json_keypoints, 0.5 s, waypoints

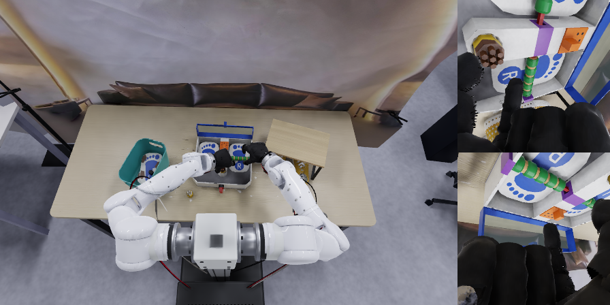R 464 -128 147, 1 60 -80, -100 3 1, 39, tips -49 -120 198, -27 -166 199, -42 -128 96, -29 -131 86, -8 -124 84. L 437 -15 112, 0 0 -100, 65 -76 0, 36, tips -21 130 202, -13 170 188, -28 134 93, -16 135 89, 2 128 78. Camera -147 -24 1279, 49 -2 -87, -2 -100 1
{"right": {"points": [462.9, -200.1, 242.9, 493.7, -128.5, 147.0, 435.1, -126.7, 147.5], "thumb": [-48.9, -119.8, 198.1], "index": [-27.5, -165.5, 199.1], "middle": [-42.1, -127.9, 96.2], "ring": [-28.7, -131.1, 86.1], "little": [-8.0, -123.9, 83.6]}, "left": {"points": [436.5, -15.3, 232.5, 454.7, -36.2, 112.5, 418.4, 5.9, 112.5], "thumb": [-20.6, 129.9, 201.7], "index": [-12.8, 170.0, 187.8], "middle": [-28.3, 133.9, 93.0], "ring": [-16.0, 135.4, 89.3], "little": [2.2, 127.9, 77.9]}}

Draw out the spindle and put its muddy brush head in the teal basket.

{"right": {"points": [425.3, -257.2, 214.6, 458.8, -144.5, 175.5, 396.8, -143.1, 175.8], "thumb": [-48.7, -120.0, 198.1], "index": [-27.4, -165.4, 199.0], "little": [-8.1, -124.0, 83.5]}, "left": {"points": [436.8, -14.9, 232.0, 455.8, -36.2, 111.9, 418.0, 7.2, 112.0], "thumb": [-19.9, 130.4, 201.5], "index": [-12.6, 169.6, 187.6]}}
